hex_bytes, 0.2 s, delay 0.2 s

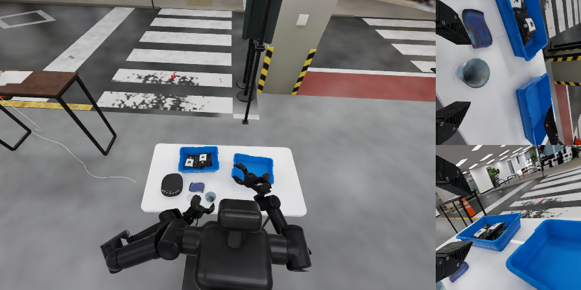R 142 1057 610, -60 39 70, -2 86 -50, 84. L -43 1166 441, 36 64 68, 88 0 -47, 100. Camera 1285, 2 79 62, 100 -3 0

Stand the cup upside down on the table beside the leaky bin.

800800800800800800386787807916807806800122
